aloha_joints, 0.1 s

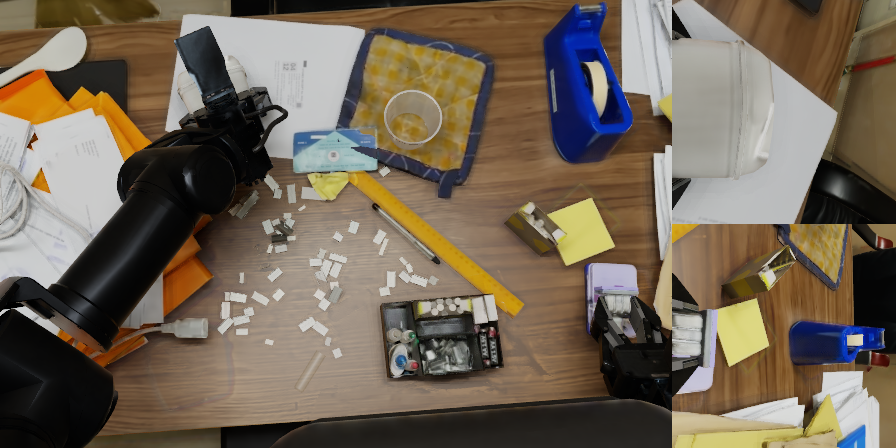R joints 62 -22 -6 -125 -24 9 -11, 211 -318 87, 79 -4 -62, -4 -100 0, 34. L joints -30 18 -48 -62 76 20 51, 542 180 13, 54 20 -82, 34 -94 -1, 88. Camera 167 39 911, 21 -1 -98, -6 -100 0
[-0.523, 0.310, -0.839, -1.074, 1.321, 0.344, 0.892, 0.82, 1.080, -0.390, -0.098, -2.187, -0.424, 0.161, -0.195, 0.32]

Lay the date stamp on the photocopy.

[-0.523, 0.310, -0.839, -1.074, 1.321, 0.344, 0.892, 0.98, 1.067, -0.394, -0.078, -2.202, -0.413, 0.183, -0.207, 0.17]
